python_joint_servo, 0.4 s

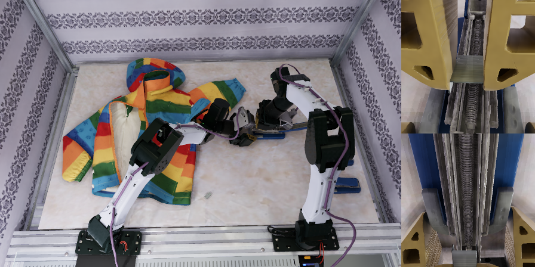R joints 5 118 91 -60 -23 98, 391 -198 58, 0 38 -92, -100 2 1, 10. L joints -39 146 97 19 42 21, 389 -184 11, 4 -93 -38, -100 -4 0, 59. Camera -150 8 953, 49 1 -87, -2 -100 -1
right.servo_j([0.095, 2.053, 1.584, -1.047, -0.399, 1.710])
right.gripper.move(0.010)
left.servo_j([-0.685, 2.546, 1.690, 0.339, 0.734, 0.372])
left.gripper.move(0.059)

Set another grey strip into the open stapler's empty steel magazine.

right.servo_j([0.095, 2.057, 1.551, -1.008, -0.396, 1.709])
right.gripper.move(0.000)
left.servo_j([-0.686, 2.547, 1.693, 0.313, 0.741, 0.382])
left.gripper.move(0.045)
